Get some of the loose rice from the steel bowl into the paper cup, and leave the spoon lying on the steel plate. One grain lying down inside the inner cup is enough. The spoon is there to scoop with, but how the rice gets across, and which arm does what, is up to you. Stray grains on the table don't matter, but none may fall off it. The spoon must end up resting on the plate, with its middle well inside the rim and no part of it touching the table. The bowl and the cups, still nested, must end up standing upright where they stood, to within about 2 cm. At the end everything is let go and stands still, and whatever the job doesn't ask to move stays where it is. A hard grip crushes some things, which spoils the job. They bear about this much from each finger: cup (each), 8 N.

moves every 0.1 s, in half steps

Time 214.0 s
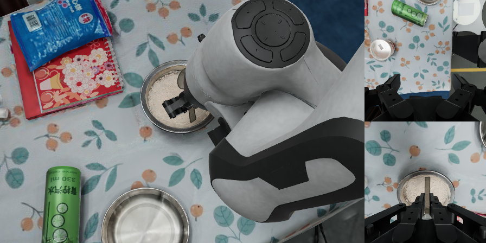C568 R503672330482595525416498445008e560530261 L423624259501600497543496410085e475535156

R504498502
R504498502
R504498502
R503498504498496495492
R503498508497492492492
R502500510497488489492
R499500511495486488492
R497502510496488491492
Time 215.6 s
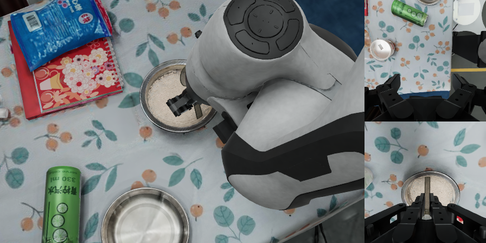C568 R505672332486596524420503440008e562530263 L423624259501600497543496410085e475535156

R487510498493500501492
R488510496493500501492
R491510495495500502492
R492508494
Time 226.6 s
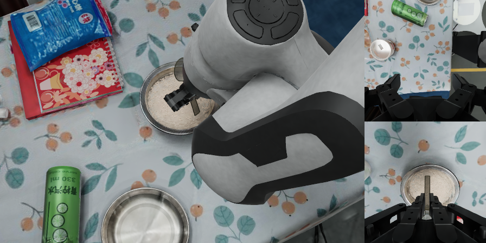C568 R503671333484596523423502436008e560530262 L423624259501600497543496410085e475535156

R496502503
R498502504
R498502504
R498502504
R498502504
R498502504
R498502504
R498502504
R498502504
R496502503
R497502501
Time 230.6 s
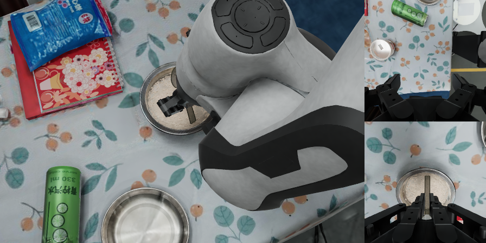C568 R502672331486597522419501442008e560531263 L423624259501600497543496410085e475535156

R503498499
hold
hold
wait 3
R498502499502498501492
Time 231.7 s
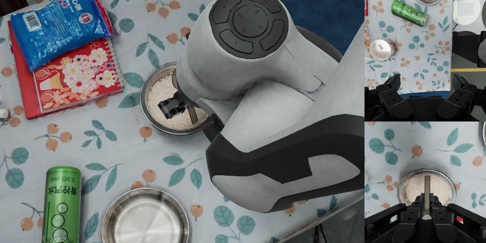C568 R502672331487596523419503441008e560530262 L423624259501600497543496410085e475535156

R496508503
R496508503
R496508503
R496508503
R496508503
R496508503
R495508502
R496508500
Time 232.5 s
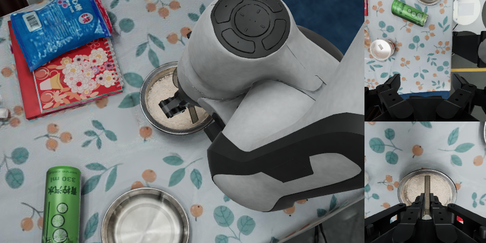C568 R502672331486596523419502441008e560530262 L423624259501600497543496410085e475535156

R496508500
R496508500
R496508498
R496506498
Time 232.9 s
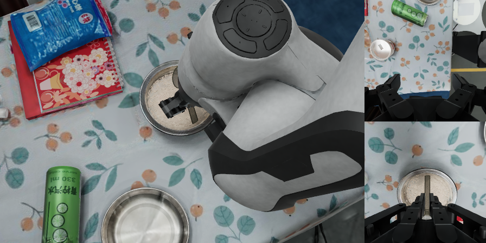C568 R502673331486596523419502441008e560531263 L423624259501600497543496410085e475535156

R496506500
R496506500
R496504500
R496504500
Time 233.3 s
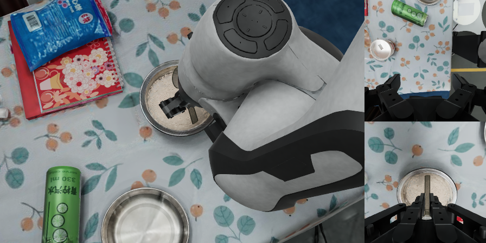C568 R502673331486596523419502441008e560531263 L423624259501600497543496410085e475535156

R496504500
R496504500
R496504500
R496504500
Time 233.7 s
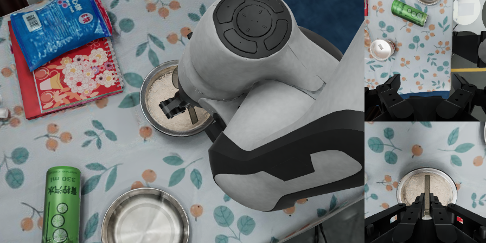C568 R502673331486596522419502441008e560531263 L423624259501600497543496410085e475535156

R496504500
R496504500
R496502500
R497502501
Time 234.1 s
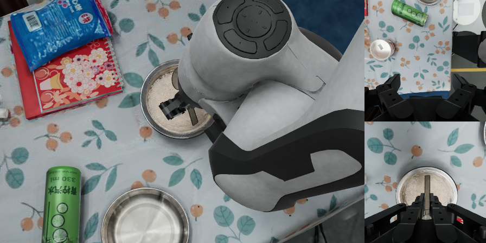C568 R502673331486596522419502441008e560531264 L423624259501600497543496410085e475535156

R496500503
R496498503
R496498503
R498496504
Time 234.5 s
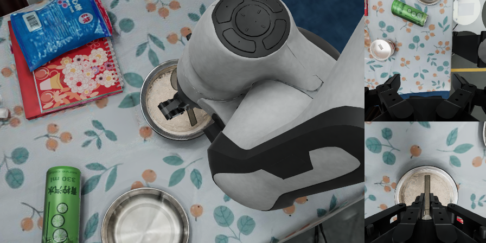C568 R502674331485597521420501441008e560531265 L423624259501600497543496410085e475535156

hold
hold
hold
hold
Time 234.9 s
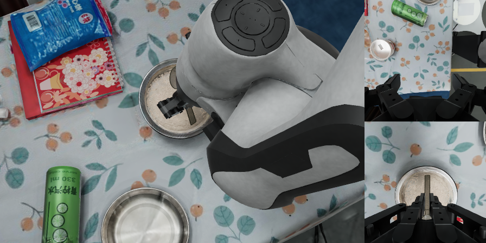C568 R501673331485596522420501440008e560531265 L423624259501600497543496410085e475535156

hold
hold
hold
hold
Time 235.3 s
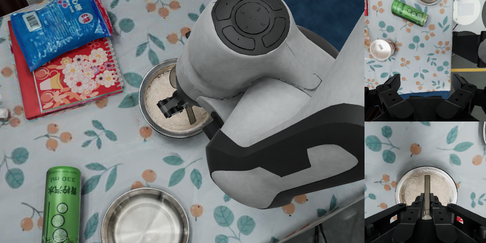C568 R501673331485596522420501441008e560531265 L423624259501600497543496410085e475535156

R503498499
R502496501
R499496502
R499494502
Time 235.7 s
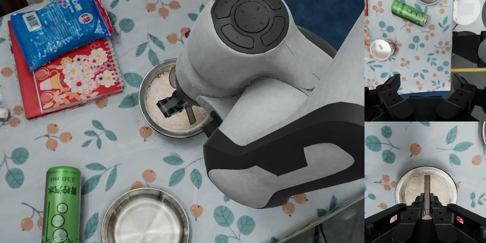C568 R501673331485597521420501441008e560531265 L423624259501600497543496410085e475535156

R498492504
R497492505
R497492505
R497492505
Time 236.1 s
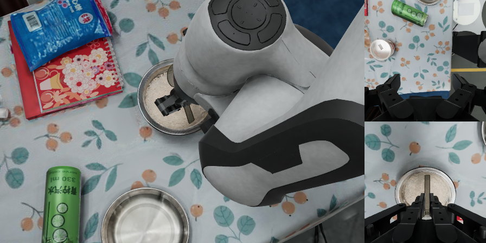C568 R501673332485597521420501441008e560531265 L423624259501600497543496410085e475535156

R500494504
R502494501
R502496501
R503496499
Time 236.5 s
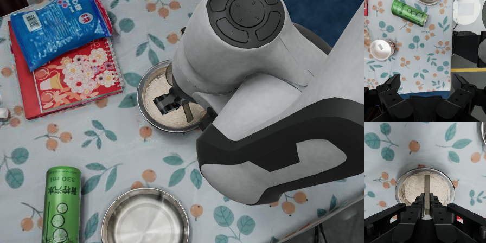C568 R500673332485597521420500441008e560531264 L423624259501600497543496410085e475535156

R504496500
R504496500
R504496500
R504496500
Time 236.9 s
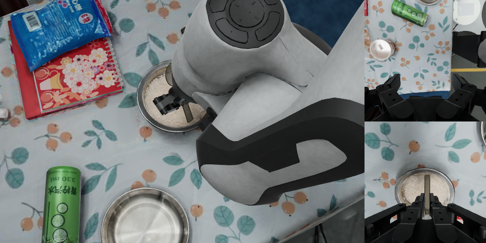C568 R500673332485597521420500441008e560531264 L423624259501600497543496410085e475535156

R504496502
R504496502
R504496502
R503496504
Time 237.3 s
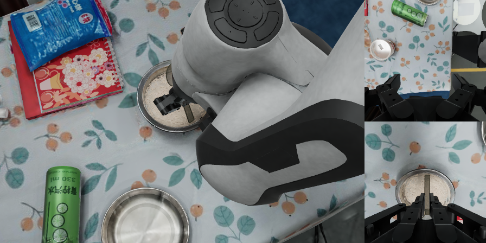C568 R500672332486597521420501441008e560531264 L423624259501600497543496410085e475535156

R501496503
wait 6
R498502499
R495502497
R494502499
R492502498
R492502498
R492502498
R492504498
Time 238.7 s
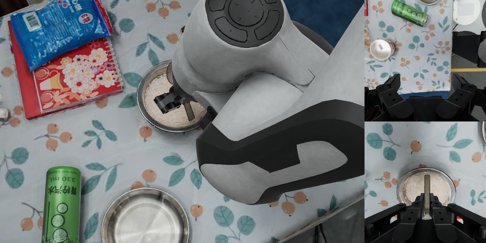C568 R501672332486597522419501441008e560531264 L423624259501600497543496410085e475535156

R492506498
R494506499
R495508502
R494508504
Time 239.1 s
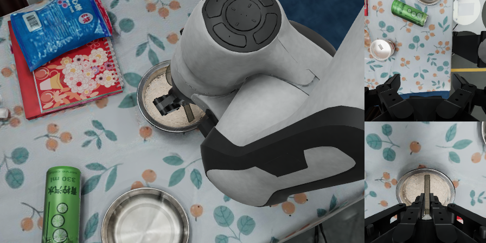C568 R500672332486597522419502441008e560531264 L423624259501600497543496410085e475535156

R494508504
R492508503
R490508502
R490508502
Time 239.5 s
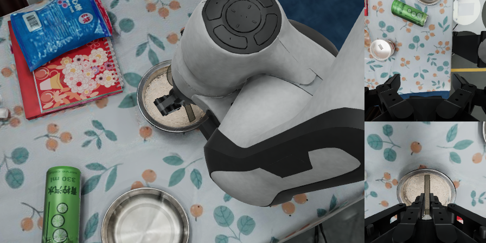C568 R501672332487596523419503441008e560531264 L423624259501600497543496410085e475535156

R490508502
R491508504
R491506504
R494506504
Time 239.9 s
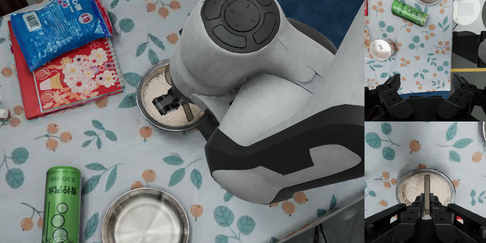C568 R500673332486596523419502441008e560531265 L423624259501600497543496410085e475535156

R496506500
R497506496
R500504496
R500502496
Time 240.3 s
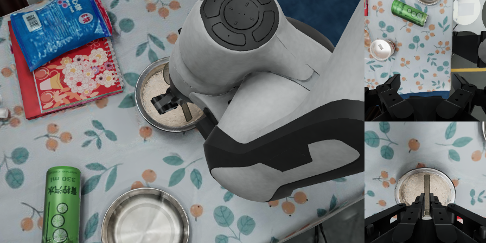C568 R499673332485596522419501441008e560531266 L423624259501600497543496410085e475535156

hold
hold
hold
hold
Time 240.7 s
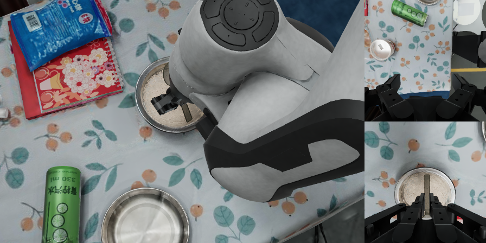C568 R499673332485596522419501441008e560531266 L423624259501600497543496410085e475535156

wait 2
R502498496
R504498493
R506496492
R509496491
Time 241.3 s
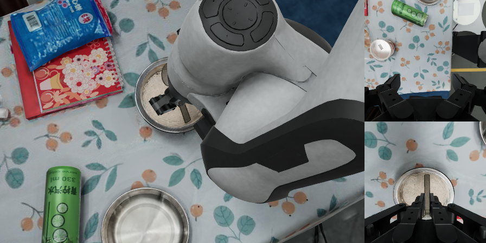C568 R499673332485597521419500441008e560531266 L423624259501600497543496410085e475535156

R511492492503496499492
R514490494504494500492
R515486497504494500492
R519484498507494499492
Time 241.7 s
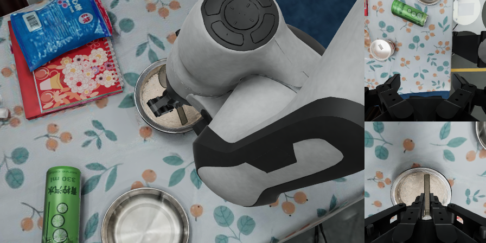C568 R498673331483596520420499440008e560531266 L423624259501600497543496410085e475535156

R516484499507494499492
R515484501508496497492
R517486502508496497492
R519486503506498496492
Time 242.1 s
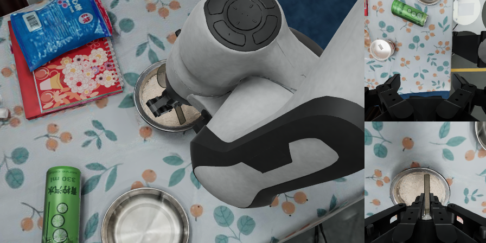C568 R497673331482596521421498439008e559531266 L423624259501600497543496410085e475535156

R520486501506498496492
R520486501506498496492
R520486501506498496492
R521486502506498496492
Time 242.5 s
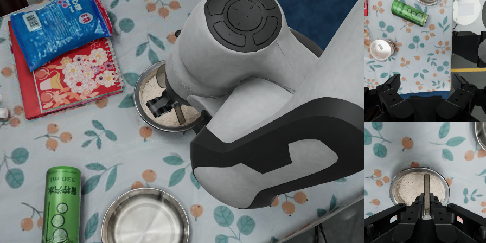C568 R497673331482596521421498439008e559531265 L423624259501600497543496410085e475535156

R521486504506498496492
R516488504506500496492
R510490503
R504494502
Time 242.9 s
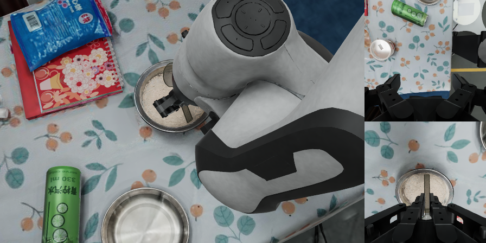C568 R500671331483596523421501438008e559530262 L423624259501600497543496410085e475535156

hold
R495500502
R495502502
R496502503
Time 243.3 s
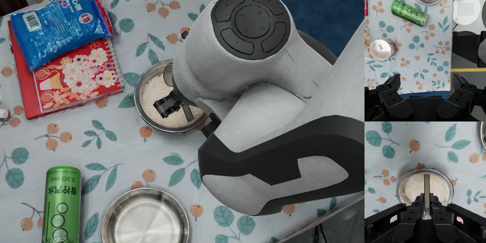C568 R500671331483596524422502438008e559530261 L423624259501600497543496410085e475535156

R496502503
R496502503
R496502503
R496502503
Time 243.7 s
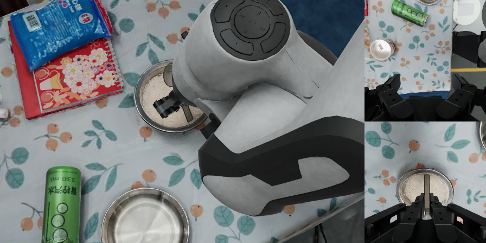C568 R500671331483596524421502439008e559530261 L423624259501600497543496410085e475535156

R498502504
R496502503
R496502503
R495502502
R495502502
R496504500
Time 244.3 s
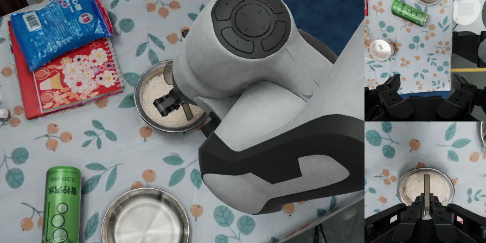C568 R500670331483596524421502439008e560530261 L423624259501600497543496410085e475535156

R496504500
R498504499
hold
hold
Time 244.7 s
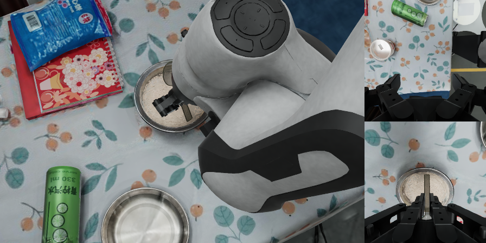C568 R499671331483596524421501439008e560530262 L423624259501600497543496410085e475535156

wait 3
R496498500
R494498499
R491498500
R489500499
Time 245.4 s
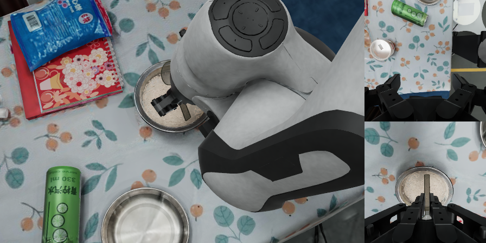C568 R499671332483596524421501438008e560531263 L423624259501600497543496410085e475535156

R487502498
R487502498
R489504499
R492506498
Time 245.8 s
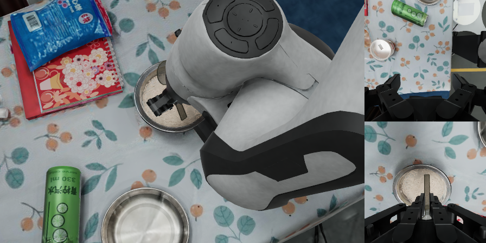C568 R497671332482595524421501438008e560531264 L423624259501600497543496410085e475535156

R496506500
R498508499
R498506499
R498504499
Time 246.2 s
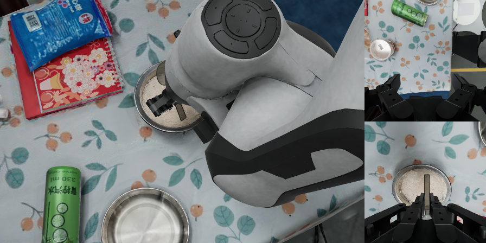C568 R497672332482595524421501438008e560531265 L423624259501600497543496410085e475535156

R496502498
hold
hold
hold
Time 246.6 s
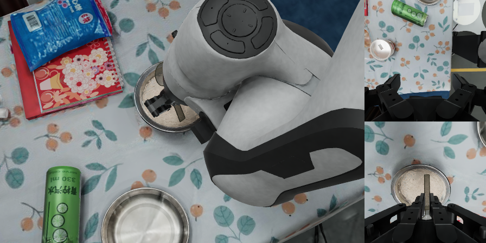C568 R496672331483596524421501438008e560531265 L423624259501600497543496410085e475535156

hold
hold
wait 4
R501502498
R501502498500498500492
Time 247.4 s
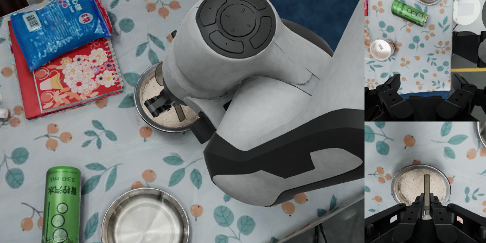C568 R497672332483596524421501439008e560531265 L423624259501600497543496410085e475535156

R500504500
R500504500
R500506500498496499492
R497506501
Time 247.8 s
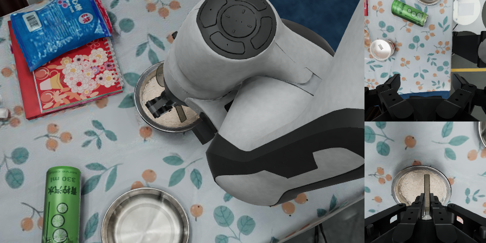C568 R497672331483596523421502438008e560531266 L423624259501600497543496410085e475535156

R497506501
R496506503
R499506502e490502502
R499506502498496499492e489502499
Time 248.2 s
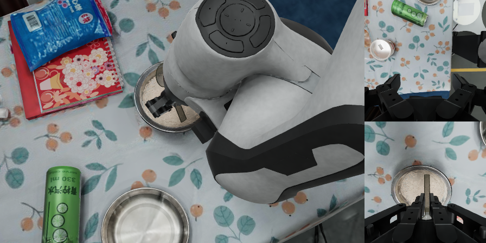C568 R497673332484596523422502438008e560532267 L423624259501600497543496410085e475535156

R498504499
R495502497
hold
hold
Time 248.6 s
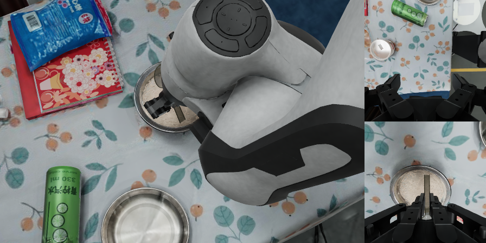C568 R496673332484596522422501437008e559532267 L423624259501600497543496410085e475535156

hold
hold
hold
hold
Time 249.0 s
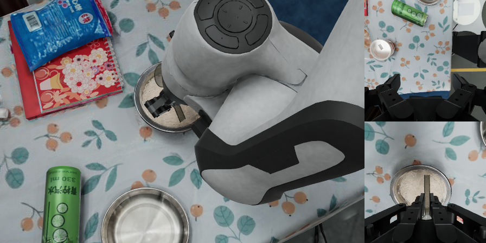C568 R496673332484596522423501436008e558532267 L423624259501600497543496410085e475535156

hold
R500502500
R499502502
R498504504502500501492
R495504504
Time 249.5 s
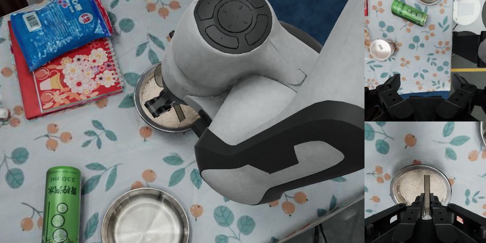C568 R496673332484596522423502436008e558532267 L423624259501600497543496410085e475535156

R495504506503498504492
R493504510
R490504511504500505492
R489506512504500505492e486506511
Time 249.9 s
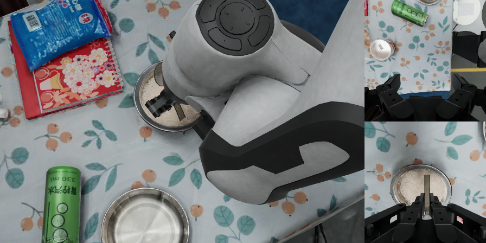C568 R496673333483596523424502435008e558532267 L423624259501600497543496410085e475535156

R487506511504502506492e482506509
R484506510
R482506509
R482506513
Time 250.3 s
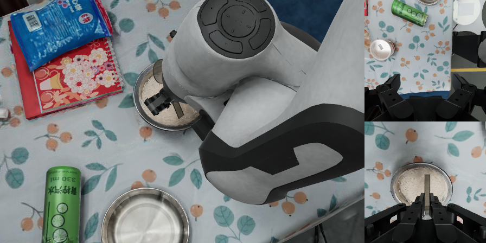C568 R496673334482595525424502436008e557532267 L423624259501600497543496410085e475535156

R480506517
R479506519
R477506519501498503492
R477506519e476508512
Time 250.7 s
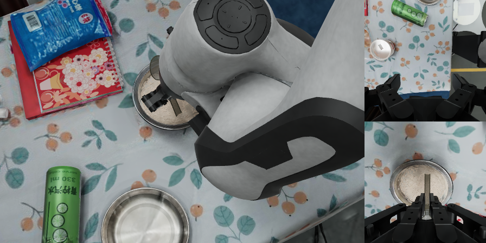C568 R495674335482595525424502436008e556533268 L423624259501600497543496410085e475535156

R477506519e475508510
R477504519
R475504519
R478504520
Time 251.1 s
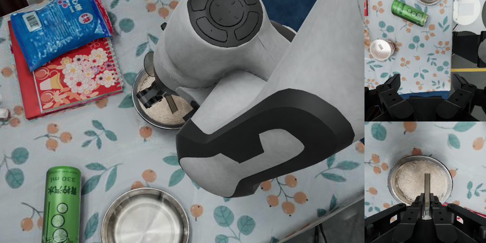C568 R493674337481595524424502435008e553533268 L423624259501600497543496410085e475535156

R480504521
R479504523
R482502518
R486502515
